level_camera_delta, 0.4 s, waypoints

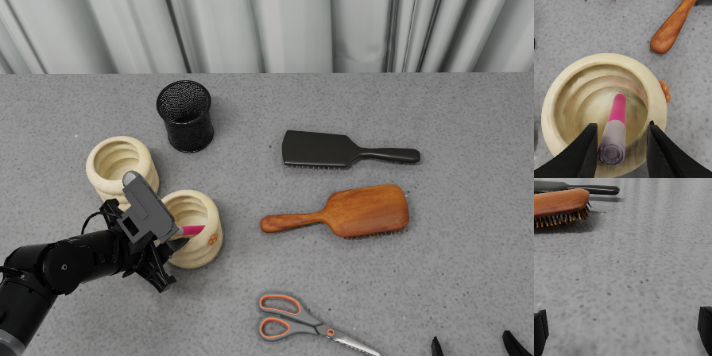R 292 820 172, -10 33 94, 99 0 10, 100. L -144 743 313, 47 73 50, 62 13 -77, 30. Camera 861, -1 88 48, 100 1 0

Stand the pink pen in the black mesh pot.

R500500500 L502502499500500500499
